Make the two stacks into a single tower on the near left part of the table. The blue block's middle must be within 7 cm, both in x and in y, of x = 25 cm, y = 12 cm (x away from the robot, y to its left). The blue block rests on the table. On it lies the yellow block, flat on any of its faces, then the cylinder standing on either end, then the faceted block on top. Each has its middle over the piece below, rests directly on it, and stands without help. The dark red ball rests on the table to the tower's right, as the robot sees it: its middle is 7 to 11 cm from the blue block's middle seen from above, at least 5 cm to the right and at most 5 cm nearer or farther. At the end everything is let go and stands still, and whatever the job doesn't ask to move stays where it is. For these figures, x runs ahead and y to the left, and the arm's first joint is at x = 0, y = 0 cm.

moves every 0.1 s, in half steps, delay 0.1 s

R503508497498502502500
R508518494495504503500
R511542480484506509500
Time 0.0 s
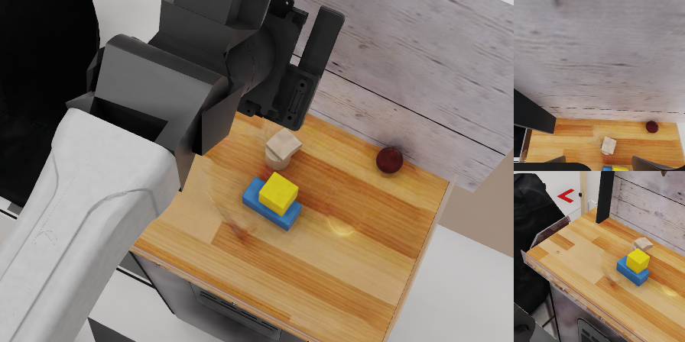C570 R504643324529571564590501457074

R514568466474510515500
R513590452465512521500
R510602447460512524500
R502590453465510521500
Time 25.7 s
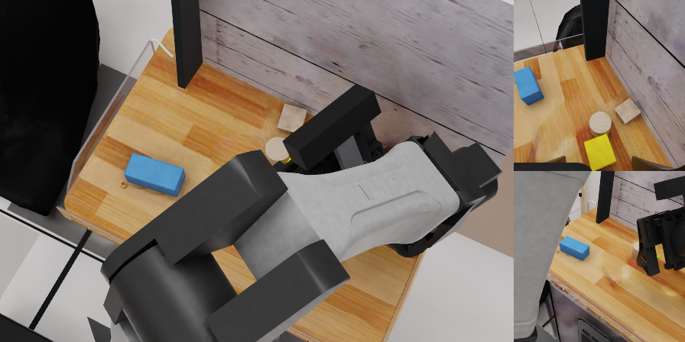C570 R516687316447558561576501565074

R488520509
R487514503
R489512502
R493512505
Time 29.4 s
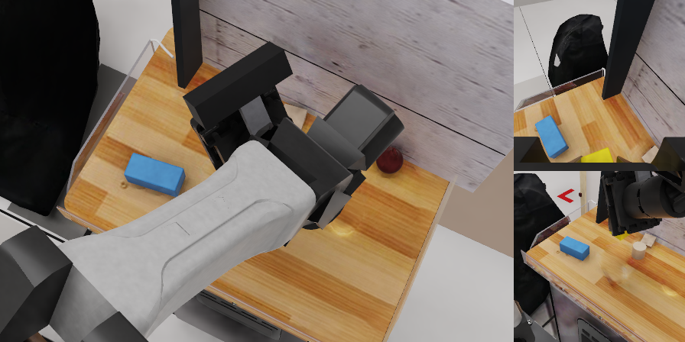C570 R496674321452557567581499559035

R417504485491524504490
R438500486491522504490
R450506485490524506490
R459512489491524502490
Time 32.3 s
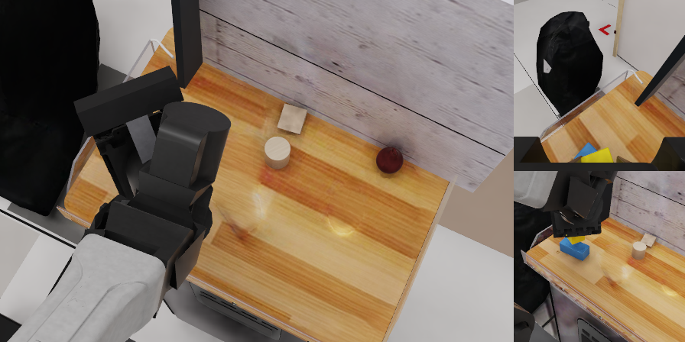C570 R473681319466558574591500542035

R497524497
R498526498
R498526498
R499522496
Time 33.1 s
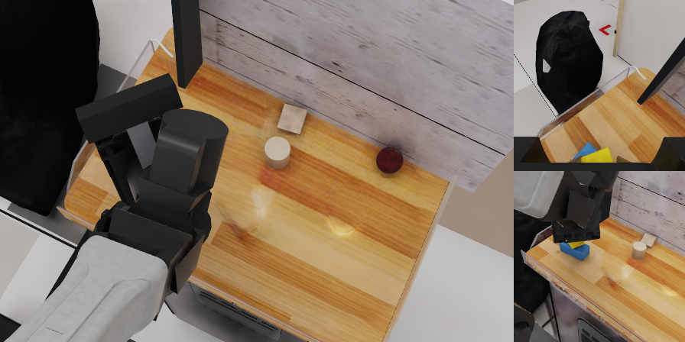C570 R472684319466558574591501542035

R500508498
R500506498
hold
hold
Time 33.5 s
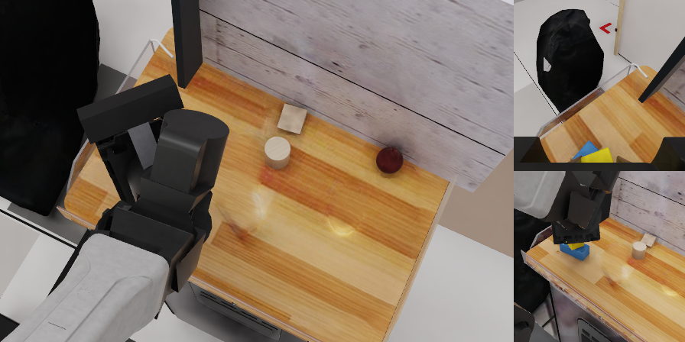C570 R472685319465559573591502542035

hold
R500500500500500500540
R500500500500500500540
R500500500500500500532
R500500500500500500510
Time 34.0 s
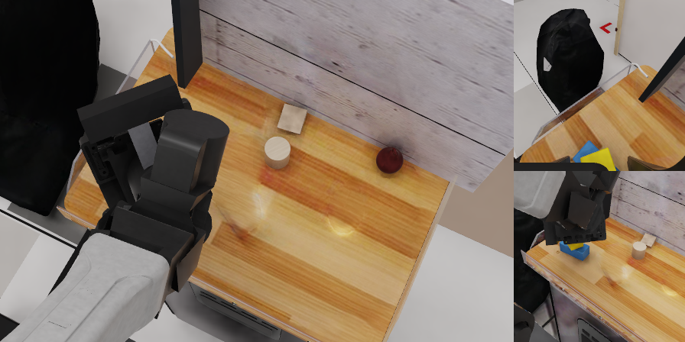C570 R472685319465559573591502542076

hold
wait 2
R509464514511500496500
R517428526522500493500
R516398518520498492500
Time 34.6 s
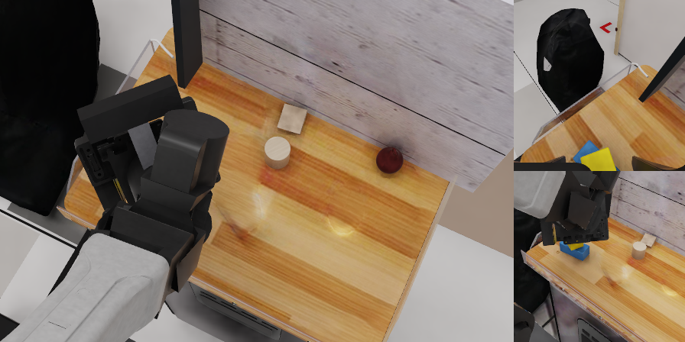C570 R472684318466559573591501542074

R520376513516498493500
R525392506509502496500
R527418498505504497500
R548452495498516498500
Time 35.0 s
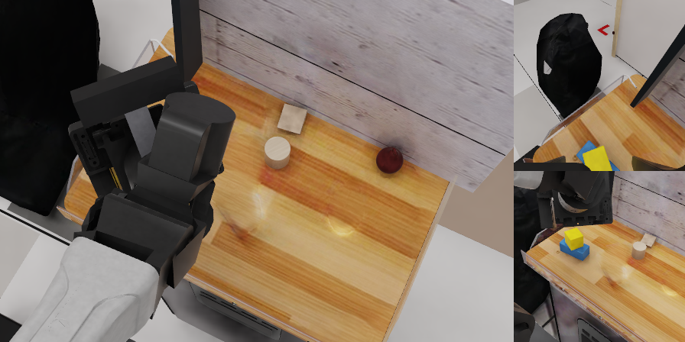C570 R475672316467561572592503539074

R567468495495524497500
R586474501495532495494
R598482504492538492494
R575484505494528490500
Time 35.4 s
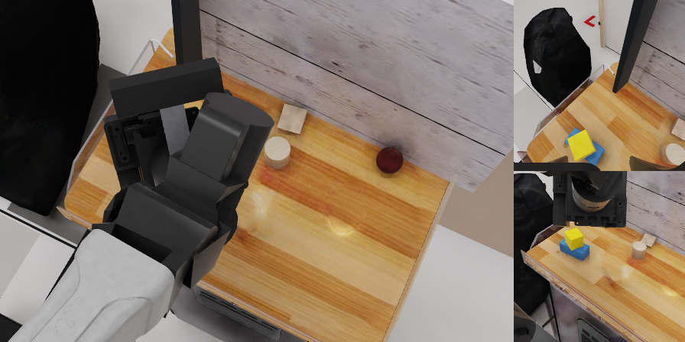C570 R485672314478566572597506524066

R577484503492530492500
R588484502492536492500
R579482506495532493500
R576492509494532492495
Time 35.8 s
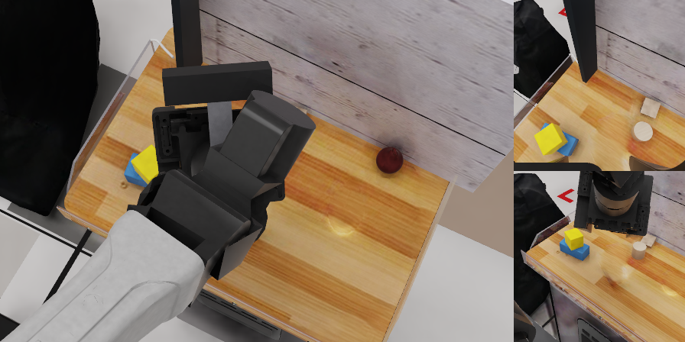C570 R496673313491571569600505508068

R578500516494530492495
R568496516497526493500
R550504522500518492500
R537506529504512493500
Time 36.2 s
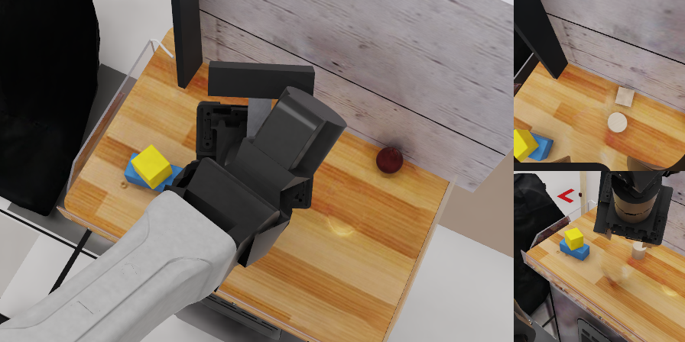C570 R504677314500574567600504496063

R528514529501510496500
R518518520500508498500
R514516520500506498500
R507510514
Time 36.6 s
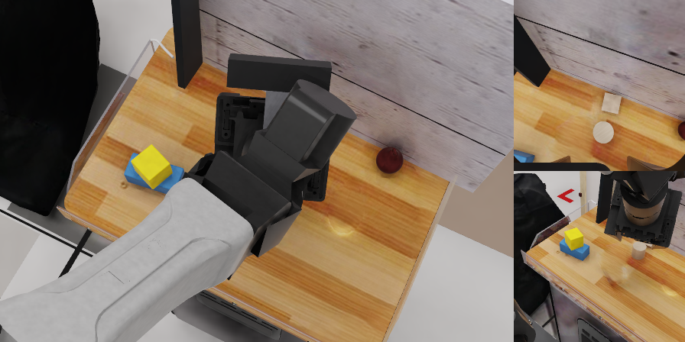C570 R508680318505573568600501492063

R500514508
R500514508
R500516508
R499520506
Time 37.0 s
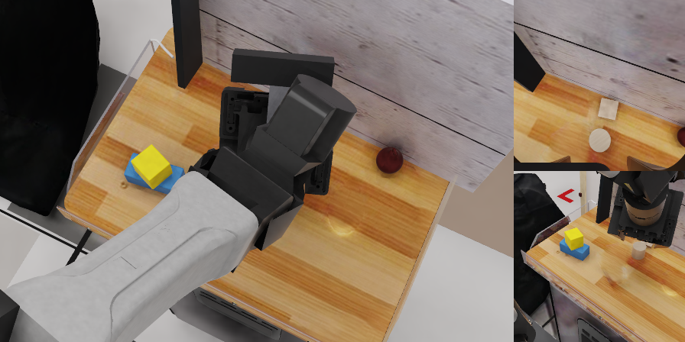C570 R509681320505573568600501491063

R497522505
R495516503
R494510501
R496506499
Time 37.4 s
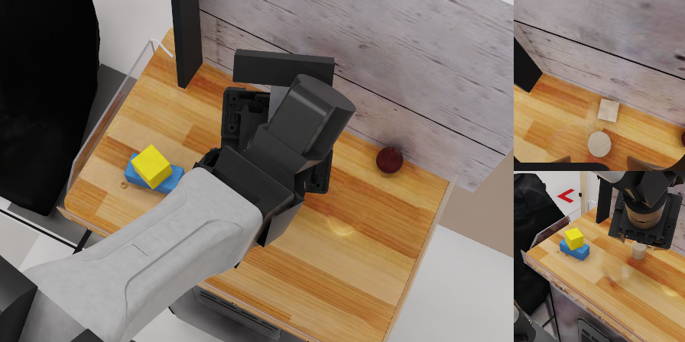C570 R509683320505574567600501491063

R498504500
R498504500
R498504500
R498504500
R498504500
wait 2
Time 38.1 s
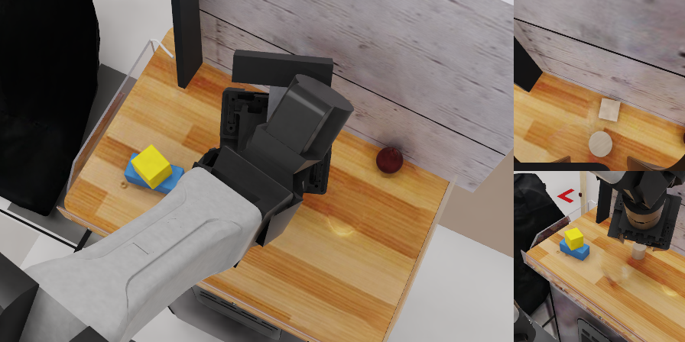C570 R508684320505574567600501491063

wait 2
R501512506
R503524513
R500524510
R498524508
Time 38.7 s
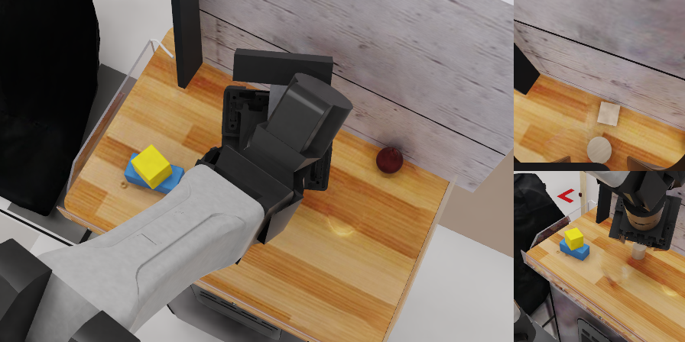C570 R509687322505574567600501491063

R500520510
R502520511
R499514504
R501512504500500500500
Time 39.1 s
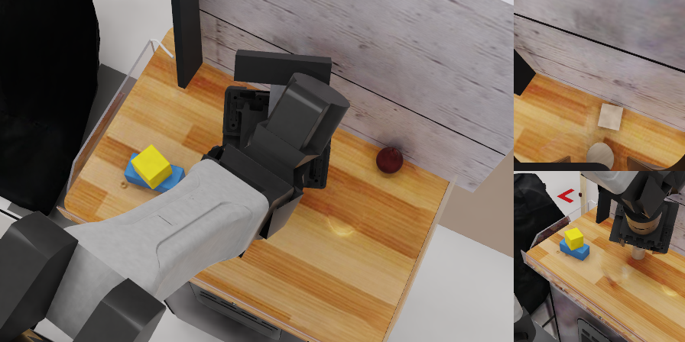C570 R509690324505574567600501491063

R502510509
R503510507
R501512506502500502500
R502510509
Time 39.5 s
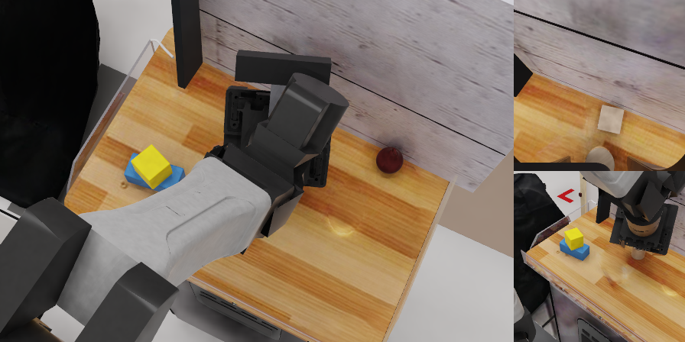C570 R509692325505573568600501491063

R501508506
R498506502
hold
hold
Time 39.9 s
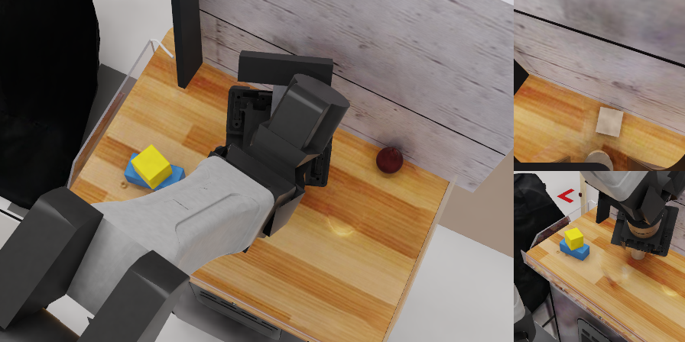C570 R510693326506573568600501491063

hold
R498500502502500500460
R498500502502500500460
R498500500500500502464
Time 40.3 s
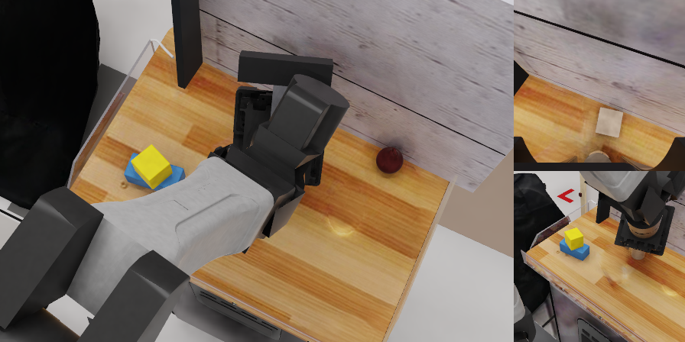C570 R509693326506573569600501491028

R498498502500498500484
R500498502500498500485
R500498500500498500486
R500498502500498500486
R507468514507498495490
R517438526514500491490
R499408522514500491490
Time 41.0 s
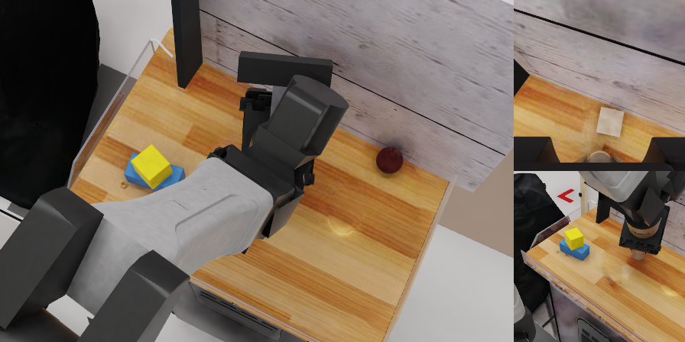C570 R509693325505573568600502491027

R484378523514500491490
R467378519516500491490
R458396515514504491490
R456422504510506494490
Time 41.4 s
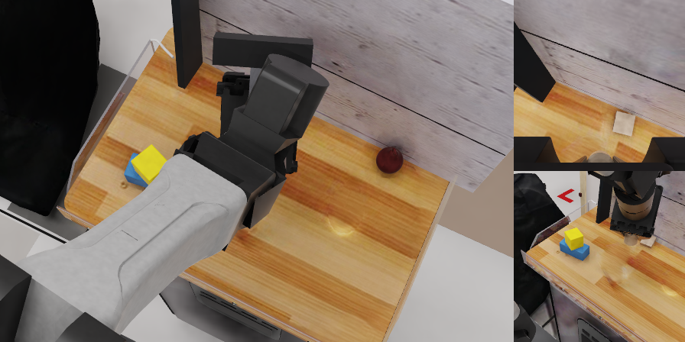C570 R501680325503572570600502495027

R451436499507508495490
R449438497509510496490
R450442495509510496490
R446454486505510497490
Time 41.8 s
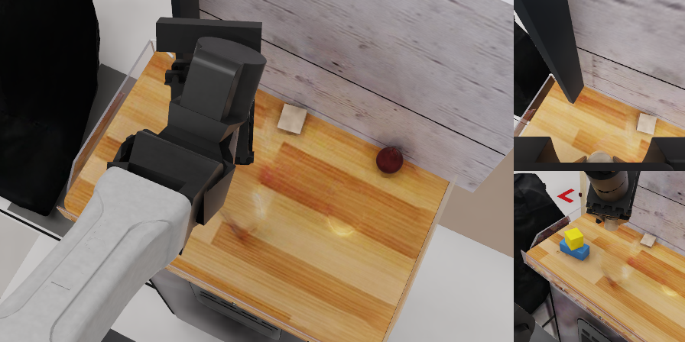C570 R489672324501571571600502497027

R448466478500512498490
R452472479498512498490
R473476486500514498490
R484488490503514497490
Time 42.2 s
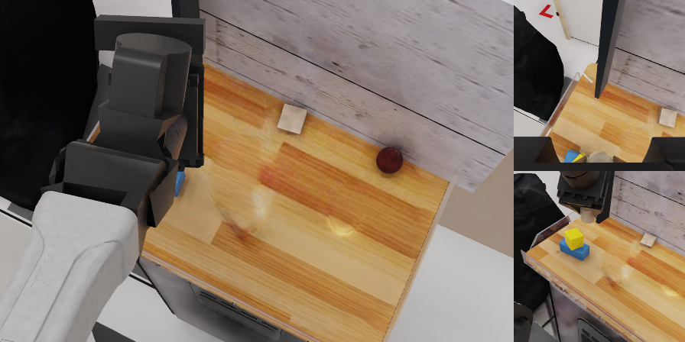C570 R478670321500574568600502497027

R487494493505512497490
R486500491505510497490
R488506489502510498490
R494504492502510498490
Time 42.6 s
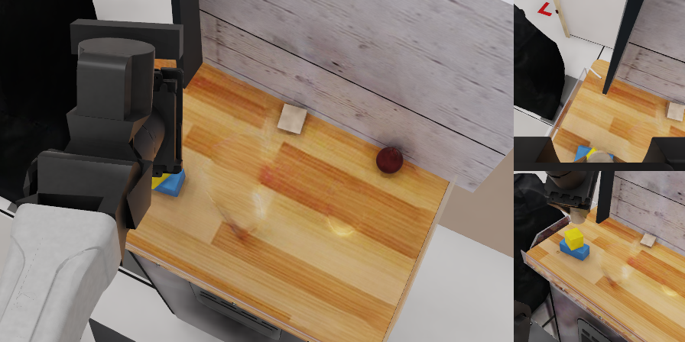C570 R474671319502574567600502495027

R498504498505508497490
R504506499507508497490
R506508499505506497490
R507510497505506497490
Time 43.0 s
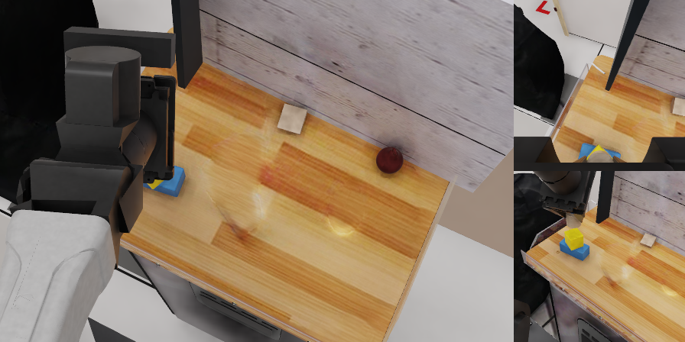C570 R473673319503574567600502494027

R504506501505504497490
R504502499505504497490
R506496501505504497490
R506494501505504497490
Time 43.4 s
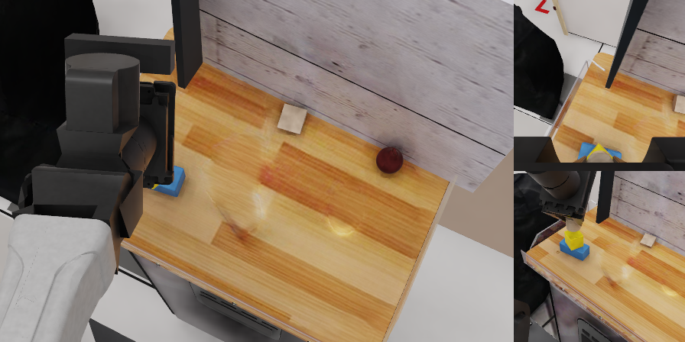C570 R473674318503574567600501494027

R506494501504504499490
R506494501504504499490
R506494501504504499490
R506496501
R504498499
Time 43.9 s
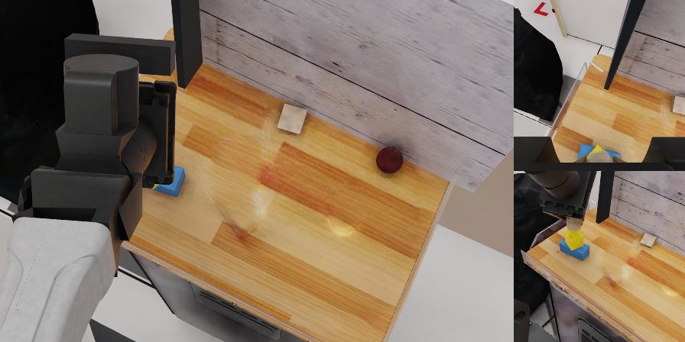C570 R474674319504573568600501493027

hold
hold
hold
hold
